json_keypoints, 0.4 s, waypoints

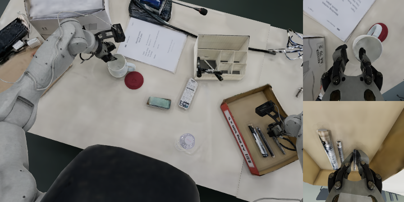R 438 -496 16, 0 0 -100, 71 -70 0, 7. L 550 265 98, 26 -33 -91, -78 -62 0, 33. Camera 191 -23 1012, 22 7 -97, 29 -96 0
{"right": {"points": [437.4, -496.3, 136.4, 428.1, -486.5, 16.4, 447.5, -505.5, 16.4]}, "left": {"points": [518.2, 304.2, 206.7, 529.1, 248.1, 97.9, 570.9, 281.1, 98.0]}}

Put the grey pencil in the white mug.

{"right": {"points": [437.5, -496.3, 136.6, 430.7, -489.0, 16.6, 445.0, -503.0, 16.6]}, "left": {"points": [519.8, 301.8, 200.1, 543.4, 255.9, 91.3, 559.1, 268.3, 91.4]}}
